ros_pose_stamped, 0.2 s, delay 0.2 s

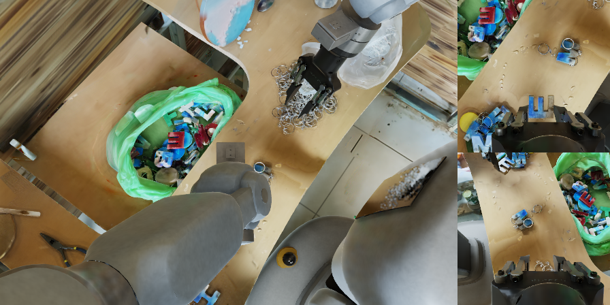R 320 -153 122, 8 42 -91, 98 -19 0, 37. L 278 93 87, 6 -9 -99, -76 -65 1, 40. Camera 173 226 949, 21 -25 -94, -76 -65 0
right_pose: {position: {x: 0.3203, y: -0.1528, z: 0.1223}, orientation: {x: -0.754, y: -0.620, z: -0.167, w: 0.140}}
right_gripper: {position: 0.0370}
left_pose: {position: {x: 0.2785, y: 0.0934, z: 0.0874}, orientation: {x: 0.908, y: -0.416, z: 0.046, w: 0.026}}
left_gripper: {position: 0.0398}

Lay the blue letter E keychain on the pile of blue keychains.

right_pose: {position: {x: 0.3098, y: -0.0625, z: 0.0892}, orientation: {x: -0.835, y: -0.546, z: -0.055, w: 0.041}}
right_gripper: {position: 0.0351}
left_pose: {position: {x: 0.2422, y: 0.1175, z: 0.0760}, orientation: {x: 0.979, y: -0.202, z: 0.022, w: 0.001}}
left_gripper: {position: 0.0000}
